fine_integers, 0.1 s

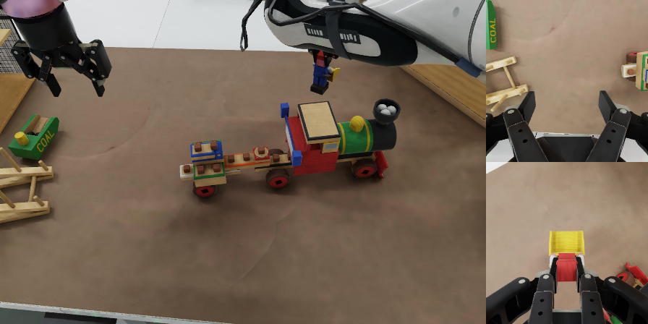R 692 -93 179, 26 -20 -94, -50 -86 5, 23. L 478 356 252, 0 0 -100, 5 -100 0, 78. Camera -7 -2 703, 61 9 -79, 9 -100 -4
69240,-9289,17869,28756,-7589,4654,2284,47819,35555,25223,-31358,-749,-11,7779

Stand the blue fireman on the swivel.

67434,-8277,20735,29975,-4171,3291,22,47835,35542,25227,-31355,-748,-7,7769
